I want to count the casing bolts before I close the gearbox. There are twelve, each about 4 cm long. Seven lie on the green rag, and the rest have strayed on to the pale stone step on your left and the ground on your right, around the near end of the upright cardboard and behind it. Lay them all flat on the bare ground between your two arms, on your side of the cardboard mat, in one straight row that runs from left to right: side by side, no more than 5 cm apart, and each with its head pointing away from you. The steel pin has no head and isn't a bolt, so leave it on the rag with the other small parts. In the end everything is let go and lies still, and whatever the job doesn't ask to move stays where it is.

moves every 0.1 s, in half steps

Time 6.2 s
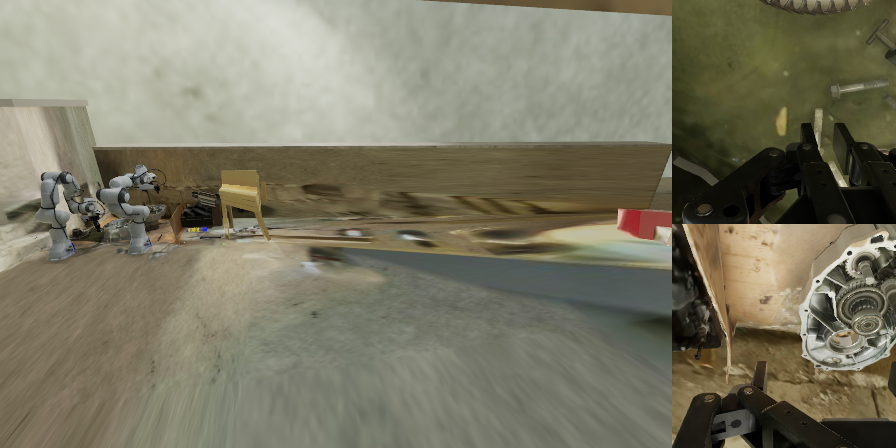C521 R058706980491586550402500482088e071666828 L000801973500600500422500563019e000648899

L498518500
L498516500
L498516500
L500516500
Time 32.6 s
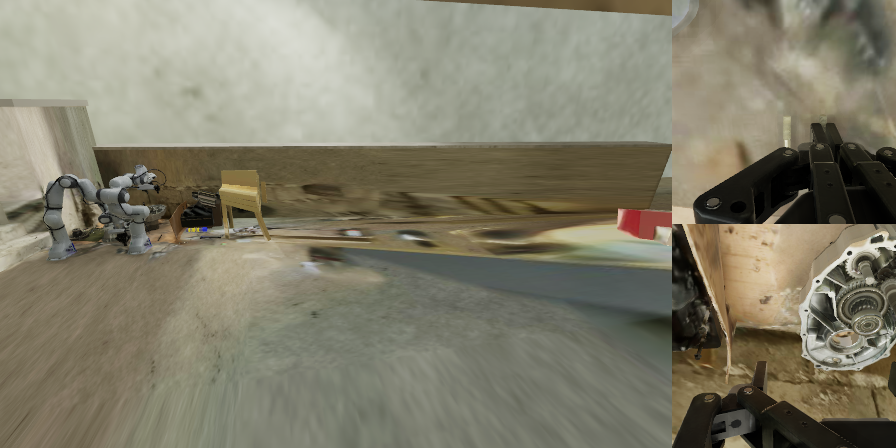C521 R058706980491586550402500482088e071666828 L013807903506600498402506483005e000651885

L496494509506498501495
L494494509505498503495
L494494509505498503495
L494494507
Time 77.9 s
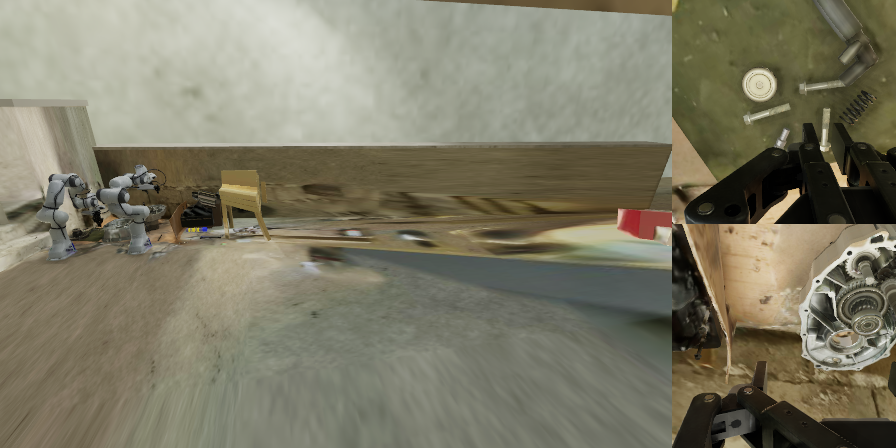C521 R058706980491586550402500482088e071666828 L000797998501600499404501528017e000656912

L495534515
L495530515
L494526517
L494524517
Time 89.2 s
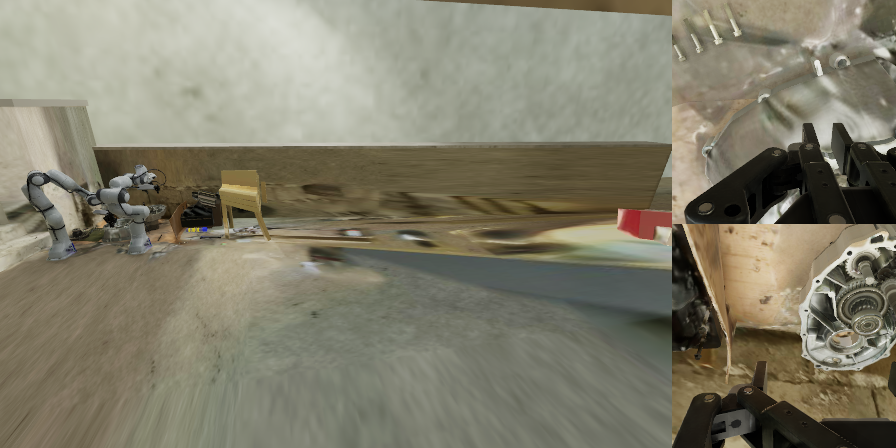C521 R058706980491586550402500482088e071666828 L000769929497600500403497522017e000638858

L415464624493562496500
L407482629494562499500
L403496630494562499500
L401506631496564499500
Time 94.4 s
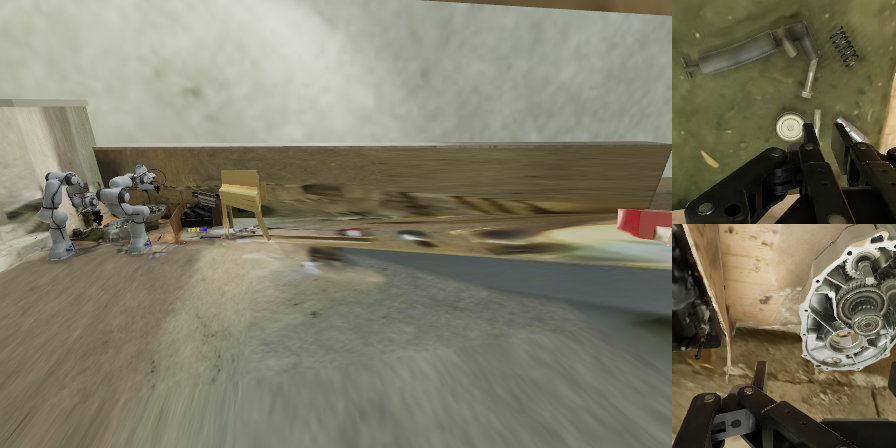C521 R058706980491586550402500482088e071666828 L000792992499600502496498600017e000651904

L432528491507498506500
L451524497505498505500
L470528504505500505500
L486534509
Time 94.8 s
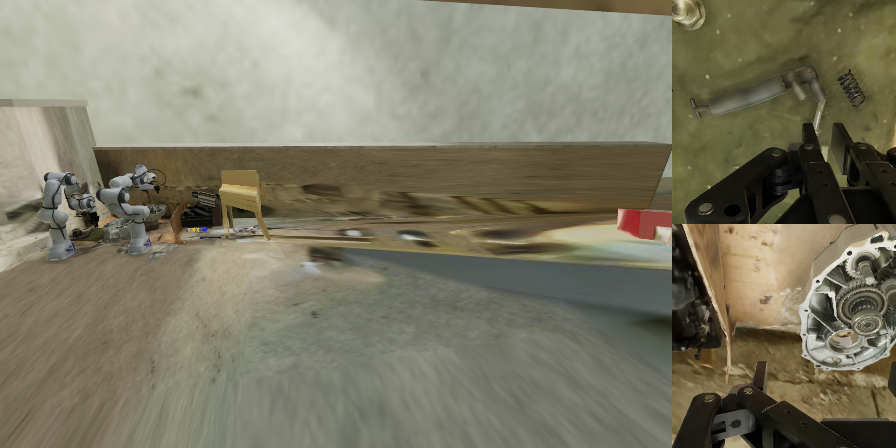C521 R058706980491586550402500482088e071666828 L000794990498600504496496600017e000651905

L493540511
L493544511
L493540513
L491534512
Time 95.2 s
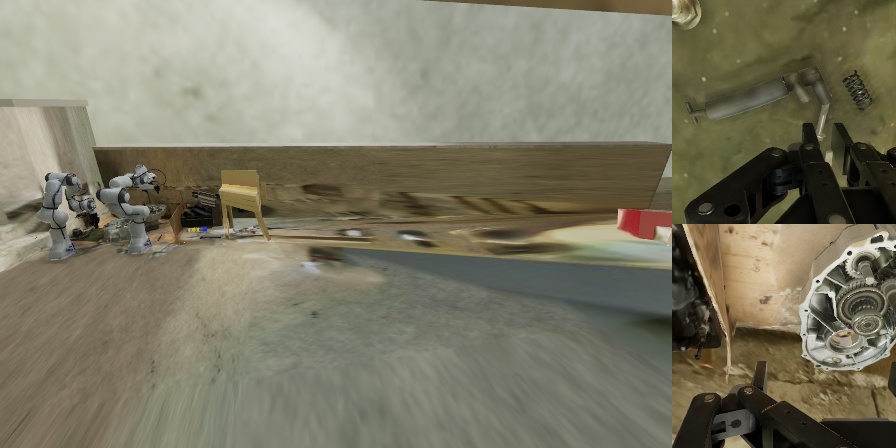C521 R058706980491586550402500482088e071666828 L000798990497600505496495600017e000652906

L491528514
L493522515
L493520515
L493520515
L493520515
L493520515
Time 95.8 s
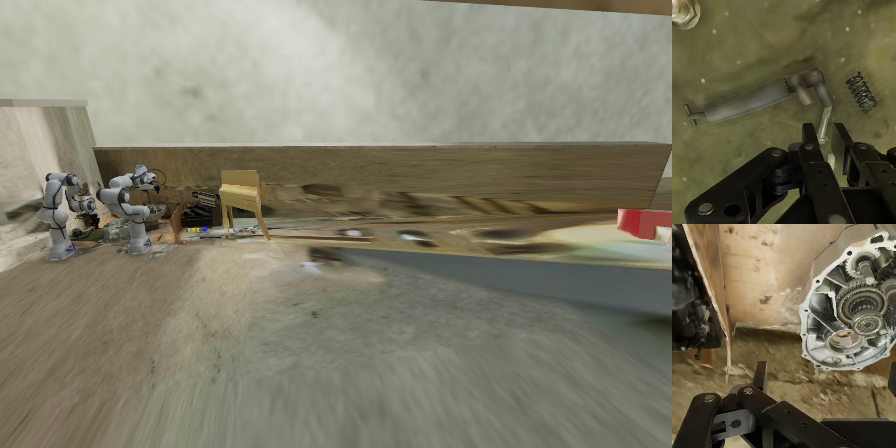C521 R058706980491586550402500482088e071666828 L000799990497600505496495600017e000653907

L493520515
L493520515
L493516513
L495512511
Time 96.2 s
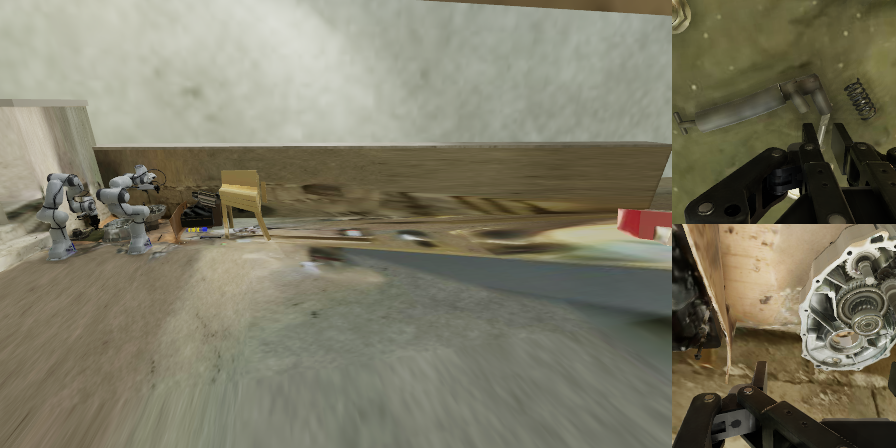C521 R058706980491586550402500482088e071666828 L000801991496600505496495600017e000654910

L498506508
L499502504
L502500500
L500498498
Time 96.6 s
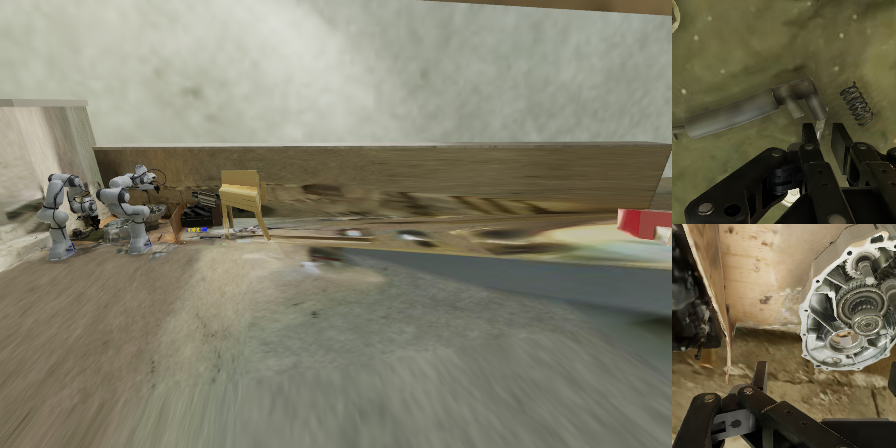C521 R058706980491586550402500482088e071666828 L000803992496600505496495600017e000655911

L500500498
L500500498
L500502498
L500504498
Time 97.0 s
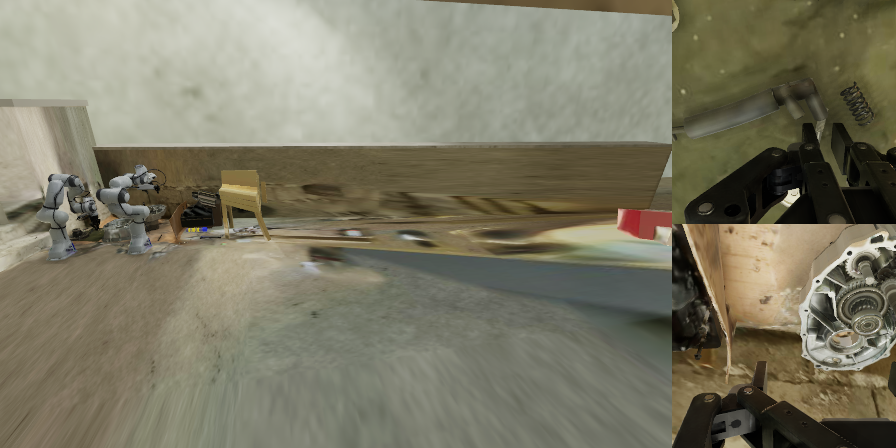C521 R058706980491586550402500482088e071666828 L000803992496600505496495600017e000656911

L500506498
L500506498
L500506498
L500506498
L500506498
L500506498
L500506498
L500506498
L500506498
L500504498500500500482
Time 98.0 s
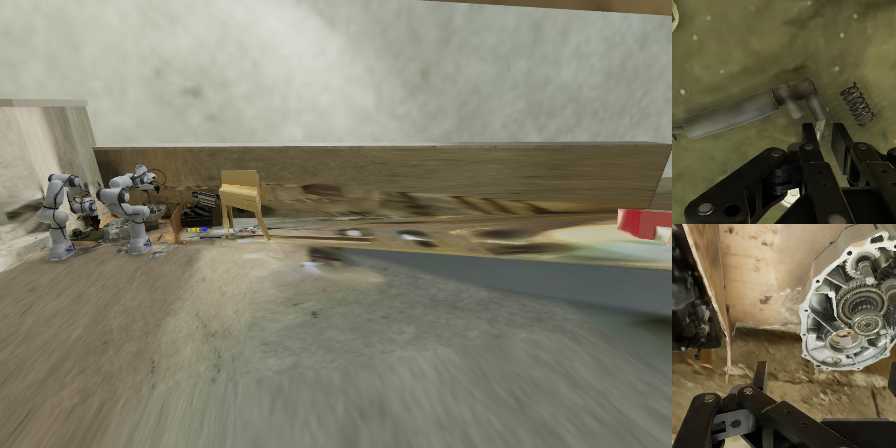C521 R058706980491586550402500482088e071666828 L000803992496600505496495600017e000656911

L500504498500500500482
L500504498500498500484
L503500497500500500494
L503500497500500500494
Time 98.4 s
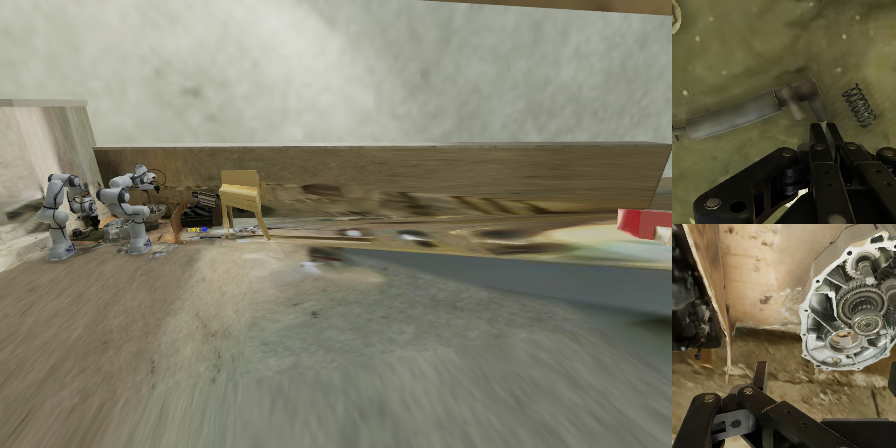C521 R058706980491586550402500482088e071666828 L000803991497600505496495600005e000656911

L503500497500500500494
L507496495
L511494496
L518492494
L524492493
L526490492
L528490492
L527474490
L523460489
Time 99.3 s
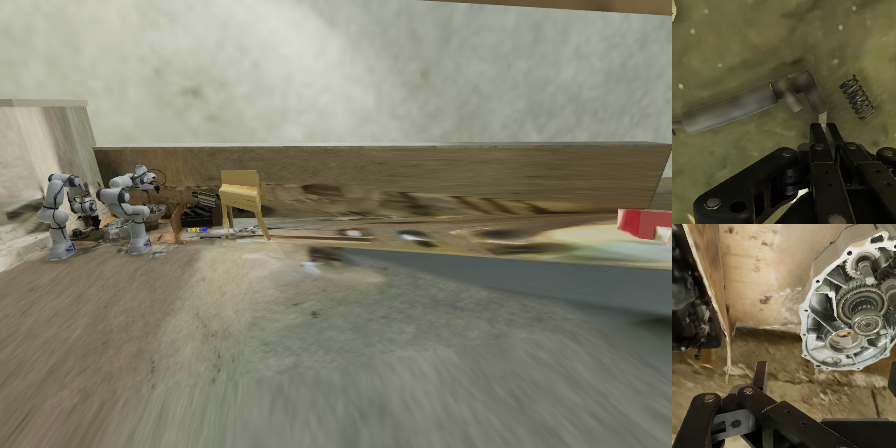C521 R058706980491586550402500482088e071666828 L000803992497600505497495600005e000655911

L526428485500494502495
L527398481498490502495
L556372470497472503495
L585358458497456503495
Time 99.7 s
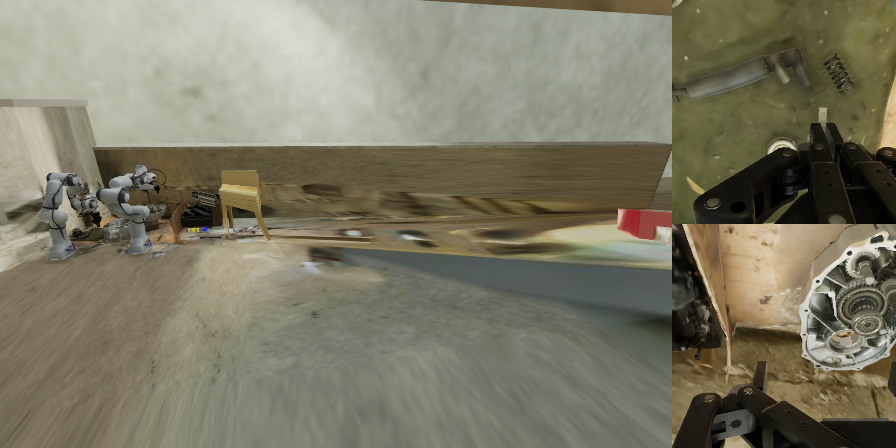C521 R058706980491586550402500482088e071666828 L000793994495600505491494599005e000651905

L614358440497442503495
L628368424498438502495
L630386406498436502495
L624400397498434502495
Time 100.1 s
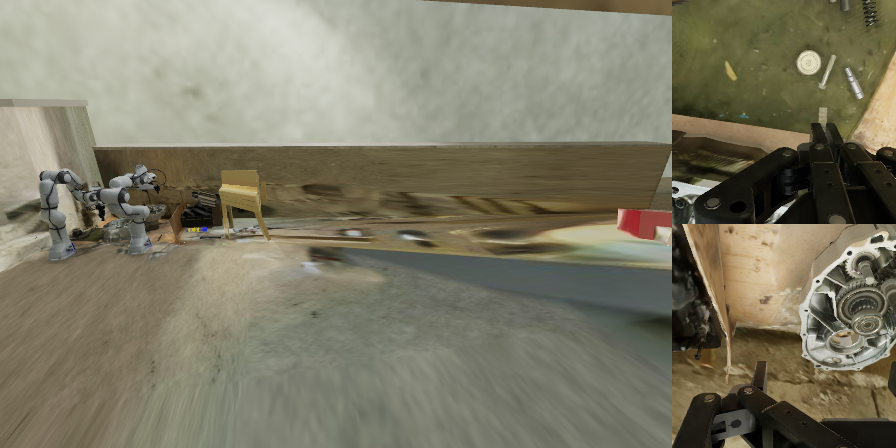C521 R058706980491586550402500482088e071666828 L000775989493600502461495592005e000644890

L620422388500434502495
L621438382499436504495
L619456373501438504495
L615466370501440504495
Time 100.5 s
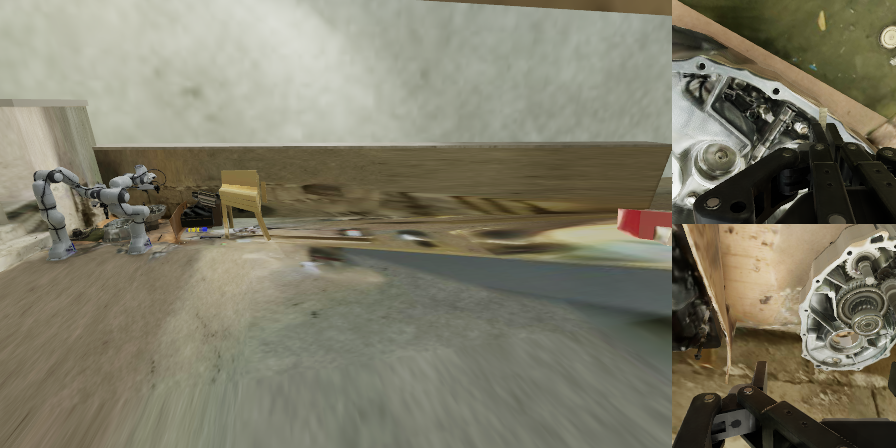C521 R058706980491586550402500482088e071666828 L000768975494600499434497575005e000640878

L606476364503442505495
L599480360503444505495
L592484357503446505495
L588486354503448503495
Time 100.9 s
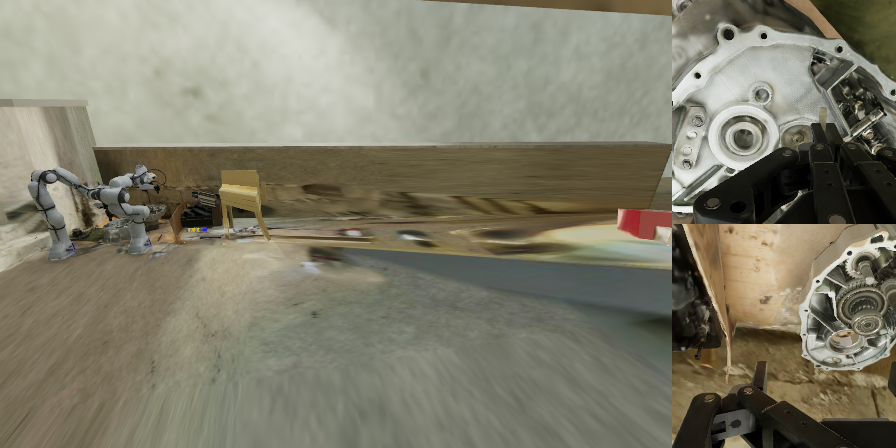C521 R058706980491586550402500482088e071666828 L000767958493600497416496554005e000639870

L585488349504448501495
L584490345502446498495
L579500341503446497495
L572508342503446497495
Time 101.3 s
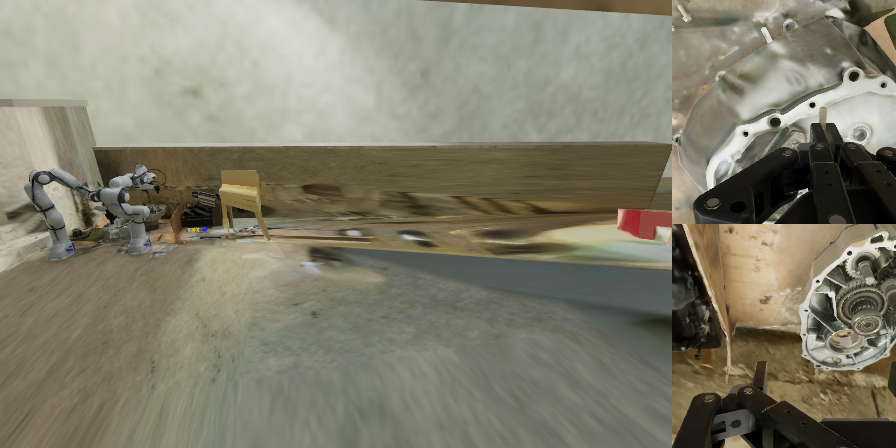C521 R058706980491586550402500482088e071666828 L000768938495600496405496532005e000638863

L562534350503446497495
L556554359503446497495
L547582373503448497495
L539600382503450497495
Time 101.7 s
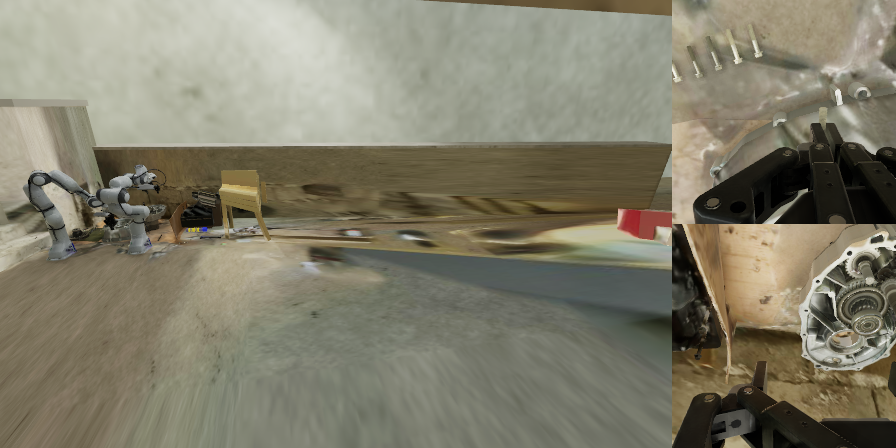C521 R058706980491586550402500482088e071666828 L000776918499600495400499508005e000638860

L532608394502454498495
L528612402500458500495
L520602418500466502495
L515592432500472502495
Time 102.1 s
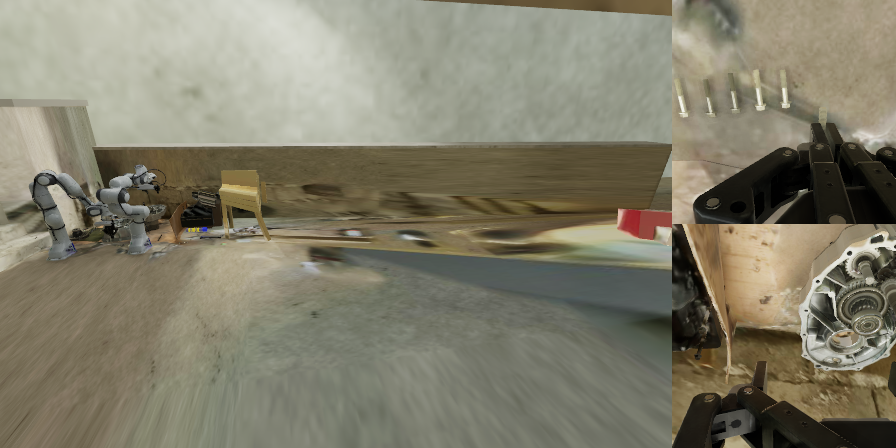C521 R058706980491586550402500482088e071666828 L000792905501600496401500490005e000639866

L507578452500478502495
L499566469500484502495
L494552482502490502495
L492540490502494502495
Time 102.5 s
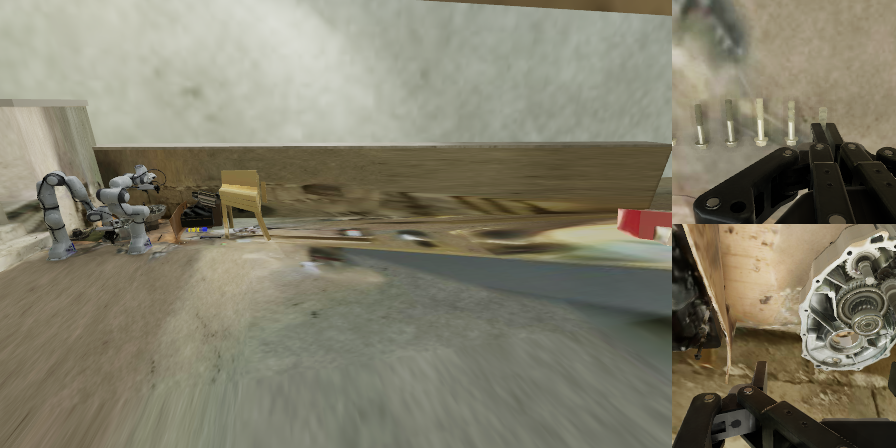C521 R058706980491586550402500482088e071666828 L000802900502600495401501483005e000642874

L493528494
L492520498
L492512500
L492508500
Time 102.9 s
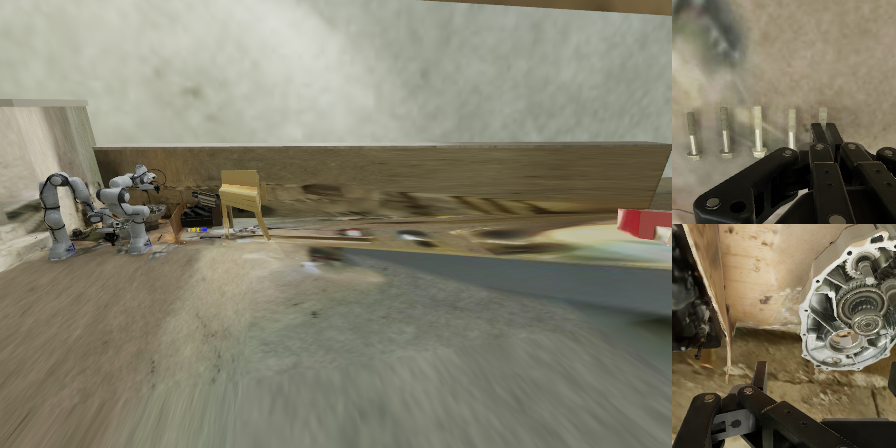C521 R058706980491586550402500482088e071666828 L000805900502600494402501483005e000644877

L492502500
L492500498
L492498498
L492498498
